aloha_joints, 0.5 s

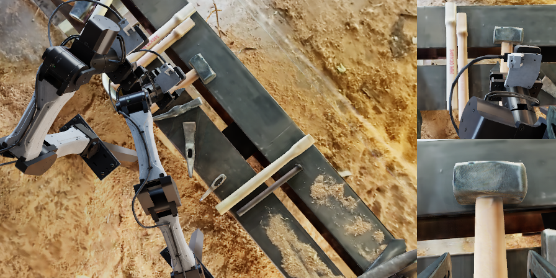R joints 66 148 135 -57 41 61, 333 220 81, 71 -4 -71, -5 -100 1, 58. L joints 12 76 99 -84 7 10, 270 288 323, 49 -1 -87, 0 -100 2, 98. Camera 234 -55 1362, 5 6 -100, 77 -64 0
[0.212, 1.323, 1.723, -1.474, 0.120, 0.180, 1.00, 1.144, 2.591, 2.358, -0.993, 0.719, 1.061, 0.59]

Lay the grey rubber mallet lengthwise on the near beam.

[0.212, 1.323, 1.723, -1.474, 0.120, 0.180, 1.00, 1.071, 2.704, 2.385, -0.850, 0.688, 0.966, 0.59]
